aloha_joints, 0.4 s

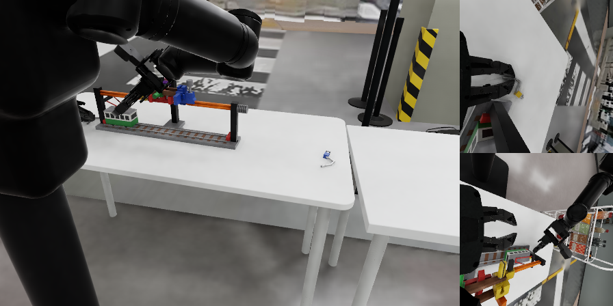R joints -61 -33 85 -89 -37 19 37, 466 91 144, 3 77 -63, 99 6 13, 22. L joints -30 38 -50 -70 81 13 35, 627 334 14, 73 14 -67, 27 -96 10, 6. Camera -420 -484 559, 84 19 -50, 22 -98 1
[-0.520, 0.669, -0.868, -1.227, 1.419, 0.221, 0.606, 0.07, -1.071, -0.570, 1.487, -1.561, -0.642, 0.333, 0.638, 0.26]

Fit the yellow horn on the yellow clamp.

[-0.518, 0.689, -0.863, -1.273, 1.434, 0.231, 0.635, 0.00, -1.071, -0.570, 1.487, -1.561, -0.642, 0.333, 0.638, 0.27]
